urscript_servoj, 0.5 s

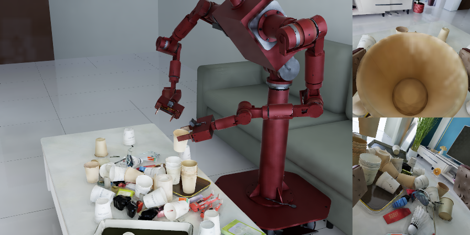R joints -24 50 -8 -68 48 -52 -28, 329 -227 236, 58 81 -10, 76 -50 41, 74. L joints 64 101 -58 -89 4 14 6, 355 99 262, 77 -54 -35, -53 -84 13, 71. Camera 964 1673 955, -33 -88 -34, -94 35 0
servoj([-0.4143, 0.8705, -0.1386, -1.1882, 0.8407, -0.9089, -0.4867]) # right
rq_move(0) # right
servoj([1.1185, 1.7650, -1.0178, -1.5583, 0.0661, 0.2425, 0.0985]) # left
rq_move(9) # left

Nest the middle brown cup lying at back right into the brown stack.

servoj([1.1894, 1.7747, -1.0883, -1.6296, 0.1614, 0.3630, 0.1744]) # left
rq_move(13) # left
